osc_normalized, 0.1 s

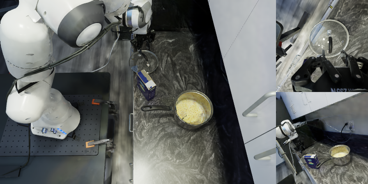R 385 352 112, 6 -10 -99, 84 54 0, 48. Camera 334 -343 938, 1 47 -88, 100 -3 0

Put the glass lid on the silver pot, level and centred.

[0.000, 0.002, -0.010, -0.010, -0.006, 0.003, -0.11]
